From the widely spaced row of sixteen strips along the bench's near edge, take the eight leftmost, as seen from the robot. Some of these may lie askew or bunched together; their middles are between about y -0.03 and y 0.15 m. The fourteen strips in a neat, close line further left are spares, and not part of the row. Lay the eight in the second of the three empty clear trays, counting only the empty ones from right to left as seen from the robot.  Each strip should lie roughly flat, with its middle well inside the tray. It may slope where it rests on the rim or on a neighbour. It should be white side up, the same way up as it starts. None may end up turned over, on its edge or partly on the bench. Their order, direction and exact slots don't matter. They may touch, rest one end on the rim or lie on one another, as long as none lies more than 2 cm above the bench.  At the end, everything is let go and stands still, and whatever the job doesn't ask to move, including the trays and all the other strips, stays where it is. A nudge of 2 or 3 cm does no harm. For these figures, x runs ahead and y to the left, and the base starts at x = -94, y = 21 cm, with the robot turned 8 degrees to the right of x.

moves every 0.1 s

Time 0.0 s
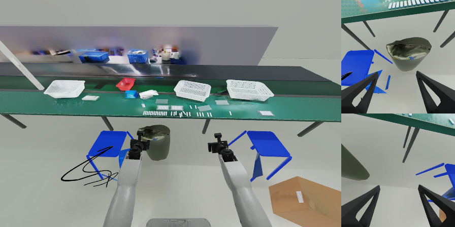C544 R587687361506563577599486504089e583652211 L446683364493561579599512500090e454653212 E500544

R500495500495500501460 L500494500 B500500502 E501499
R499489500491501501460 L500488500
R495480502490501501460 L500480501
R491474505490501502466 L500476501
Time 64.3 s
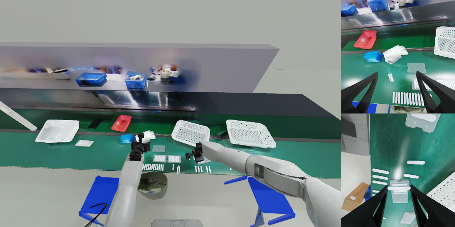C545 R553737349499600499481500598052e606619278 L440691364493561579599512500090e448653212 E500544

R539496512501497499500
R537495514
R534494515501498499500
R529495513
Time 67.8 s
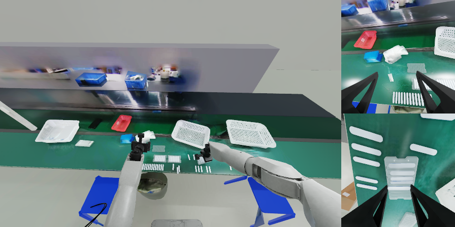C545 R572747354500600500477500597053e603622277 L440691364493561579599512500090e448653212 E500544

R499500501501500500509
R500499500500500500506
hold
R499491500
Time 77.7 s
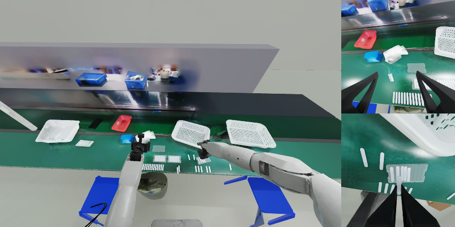C545 R566737353500600500598500522009e610615280 L440691364493561579599512500090e448653212 E500544

R524499505500499500500
R517500501
R514504501499499500500
R509506503
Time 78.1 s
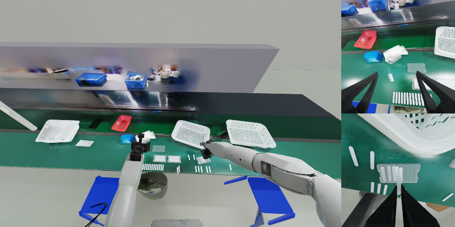C545 R573739353500600499597500522009e611615279 L440691364493561579599512500090e448653212 E500544

R510506504
R504504503500499500500
R498504502
R495504502e492506497
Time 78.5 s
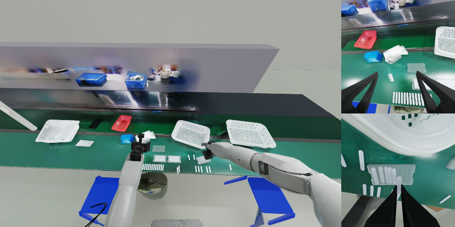C545 R576742354501600499597499523009e609616280 L440691364493561579599512500090e448653212 E500544

R495505502e492507496
R495508497
R497510493
R497506495
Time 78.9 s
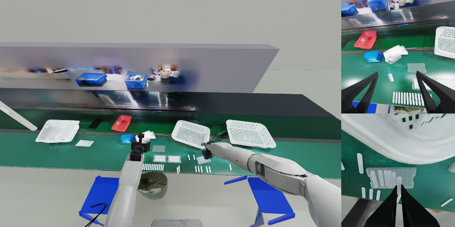C545 R576744354501600499597499523009e606618279 L440691364493561579599512500090e448653212 E500544

R496501498
R496499500
R497499500
R497499500
R496498500
R497498500
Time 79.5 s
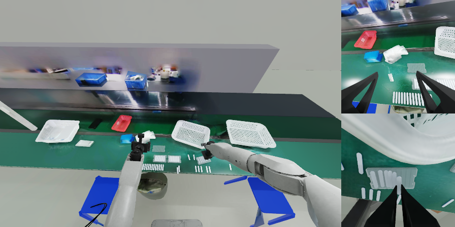C545 R576745354501600499597500523009e606619279 L440691364493561579599512500090e448653212 E500544

R498499499
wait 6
R500498500
R500498500
R500498501
R501501501
R500503501
R500505501
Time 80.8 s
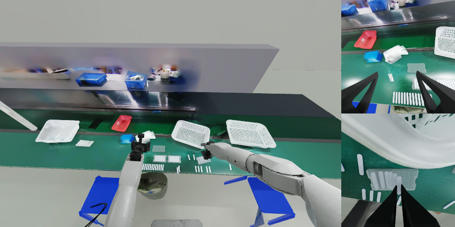C545 R575746355500600499597500523009e604619279 L440691364493561579599512500090e448653212 E500544

R500507499
R500506499
R501504499
R501501500500499500506
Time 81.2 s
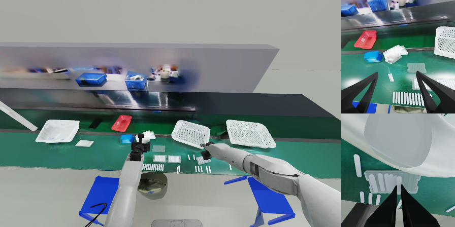C545 R575748354500600499597500524009e602620279 L440691364493561579599512500090e448653212 E500544

R502499500501500499506
R502498500e501502496
R503498500
R501491497499499500500
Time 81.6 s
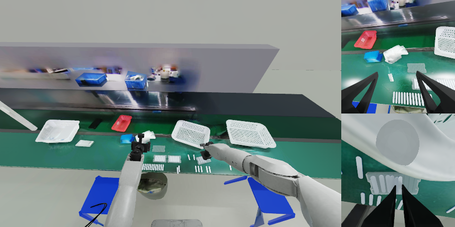C545 R574748354500600500597500524013e602621279 L440691364493561579599512500090e448653212 E500544

R502482498
R490476498500494500500
R480474498502488500500
R479478501502489500500
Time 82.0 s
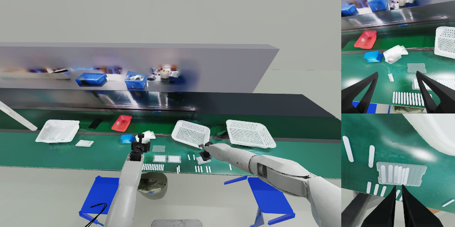C545 R571743351500600499595500532013e608618278 L440691364493561579599512500090e448653212 E500544

R473484498501487500540
R470488495501484500540
R466490494501481500536
R462491497501481501517
